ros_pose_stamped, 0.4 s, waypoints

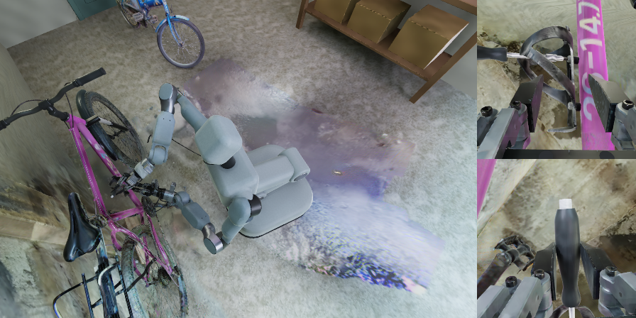R 582 -183 589, 95 28 -16, 31 -62 72, 22. L 520 -241 482, 77 -53 35, -25 -76 -61, 42. Camera 146 437 1700, -20 -42 -89, -91 42 0
right_pose: {position: {x: 0.5825, y: -0.1829, z: 0.5890}, orientation: {x: 0.647, y: 0.403, z: 0.624, w: 0.170}}
right_gripper: {position: 0.0225}
left_pose: {position: {x: 0.5202, y: -0.2406, z: 0.4823}, orientation: {x: -0.455, y: 0.347, z: -0.819, w: 0.042}}
left_gripper: {position: 0.0422}

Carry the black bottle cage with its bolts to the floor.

right_pose: {position: {x: 0.5832, y: -0.1855, z: 0.5914}, orientation: {x: 0.676, y: 0.472, z: 0.563, w: 0.058}}
right_gripper: {position: 0.0000}
left_pose: {position: {x: 0.5260, y: -0.2140, z: 0.4465}, orientation: {x: -0.456, y: 0.349, z: -0.818, w: 0.043}}
left_gripper: {position: 0.0419}
